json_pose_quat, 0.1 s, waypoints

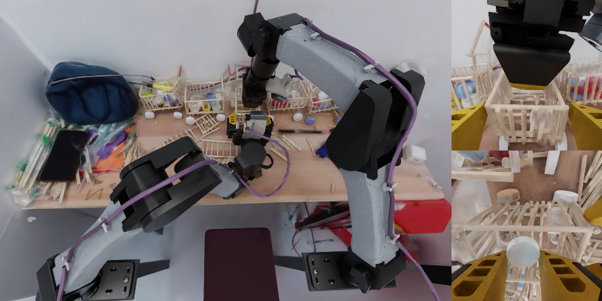R 472 -92 92, 22 9 -97, -98 5 -21, 28. L 415 -89 75, 100 -4 7, -4 -100 0, 80. Camera 48 9 540, 47 -4 -88, -3 -100 3
{"right": {"position": [0.472, -0.092, 0.092], "rotation": [0.111, -0.688, 0.716, -0.041], "gripper": 0.028}, "left": {"position": [0.415, -0.089, 0.075], "rotation": [0.014, 0.681, -0.012, 0.732], "gripper": 0.080}}

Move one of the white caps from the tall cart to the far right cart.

{"right": {"position": [0.475, -0.091, 0.117], "rotation": [0.138, -0.685, 0.713, -0.050], "gripper": 0.023}, "left": {"position": [0.416, -0.088, 0.075], "rotation": [0.010, 0.682, -0.008, 0.731], "gripper": 0.076}}
